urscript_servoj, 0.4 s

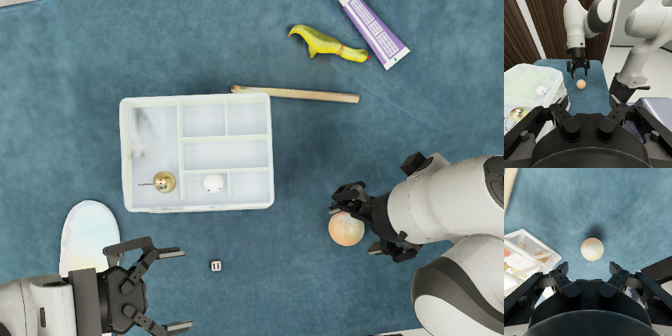R joints -97 40 87 -159 -35 145 28, 342 -160 100, -12 37 -92, -76 -63 -16, 85. L joints -20 -34 31 -170 -52 120 82, 291 105 247, 1 -87 -50, -100 -3 3, 85. Camera 375 2 998, 9 -1 -100, -10 -99 0
servoj([-1.7016, 0.6999, 1.5212, -2.7794, -0.6044, 2.5263, 0.4829]) # right
rq_move(1) # right
servoj([-0.3533, -0.6017, 0.5482, -2.9626, -0.9005, 2.0929, 1.4368]) # left
rq_move(0) # left

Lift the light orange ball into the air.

servoj([-1.6967, 0.7707, 1.4704, -2.7121, -0.6109, 2.4270, 0.3320]) # right
servoj([-0.4064, -0.5698, 0.5907, -2.9868, -1.0060, 2.1173, 1.5583]) # left
